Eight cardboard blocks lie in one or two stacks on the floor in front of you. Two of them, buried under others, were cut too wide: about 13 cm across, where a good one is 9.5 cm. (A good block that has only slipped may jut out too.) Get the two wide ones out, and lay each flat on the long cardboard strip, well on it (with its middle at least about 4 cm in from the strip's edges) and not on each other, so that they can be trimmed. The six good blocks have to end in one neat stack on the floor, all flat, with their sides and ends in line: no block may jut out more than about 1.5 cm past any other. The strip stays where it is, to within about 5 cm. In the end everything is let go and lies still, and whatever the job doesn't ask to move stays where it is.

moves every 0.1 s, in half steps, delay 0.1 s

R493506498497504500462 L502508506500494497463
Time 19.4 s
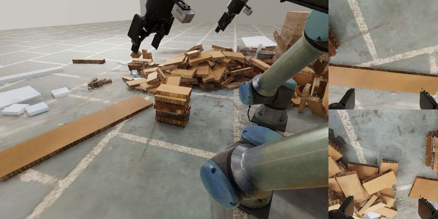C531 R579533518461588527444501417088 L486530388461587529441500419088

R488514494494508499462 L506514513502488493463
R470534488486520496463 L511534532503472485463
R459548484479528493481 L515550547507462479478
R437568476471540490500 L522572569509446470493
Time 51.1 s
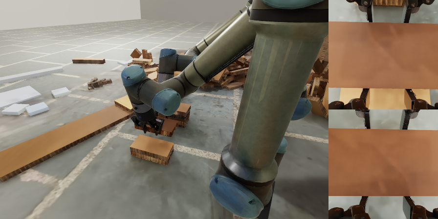C531 R497622426488594468407501537050 L487621400512594531593500464051

R474556436 L482556448
R482538453 L487538464
R491512476 L497516490
R494504487 L500506497
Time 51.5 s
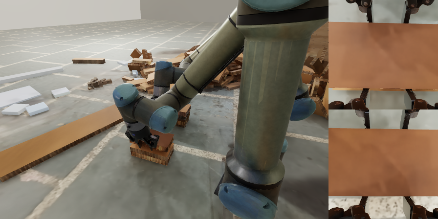C531 R494632416488594468407501537050 L483631389512594531593500464051

R497496493 L504498505
R497496493 L504498505
R497496493 L502498506
R497496493 L501498504
R497496493 L501498504
R497496493 L502498506
R497504493 L502506506
R497510493 L502514506
R497516493 L503520503
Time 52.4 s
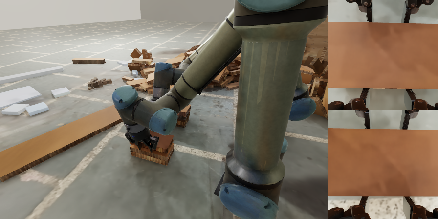C531 R493634415488594468407501537050 L483632389512594531593500464051

R498516494 L503520503
R498512494 L503514503
R499508496 L503510500
R501502502 L501502494
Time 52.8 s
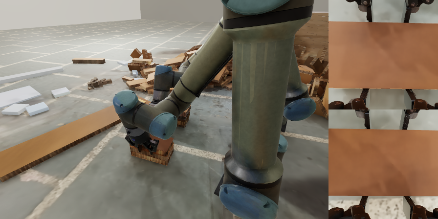C531 R493636415488594468407501537050 L483635389512594531593500464051

R505500509 L497500487
R505498509 L497500490
R501496504 L496498495
R499494498
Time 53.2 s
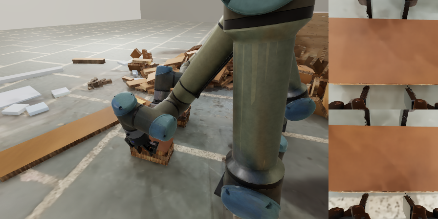C531 R494637416488594468407501536050 L483636387513594532593499464051

R499496498
R499496498
R499496498
R499496498
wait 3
R502486509 L500488497
R505474516 L498474494
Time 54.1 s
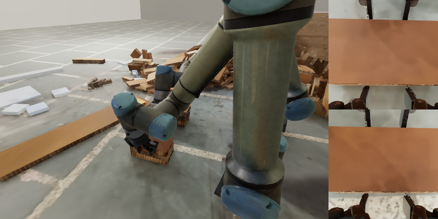C531 R494636416488594468407501536050 L483635387513594532593500464051

R520442553 L501442504
R533420583 L505420516
R551416628 L521416552
R559430647 L532430575
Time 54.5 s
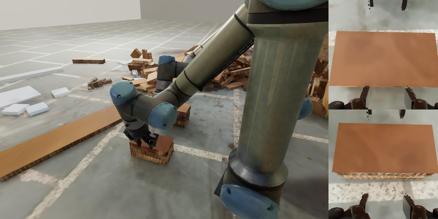C531 R498625426488594468407500536050 L483625389513594532593500464051

R564462659 L545460607
R563482655 L549480622
R562500648 L556498637
R562500645 L557502639
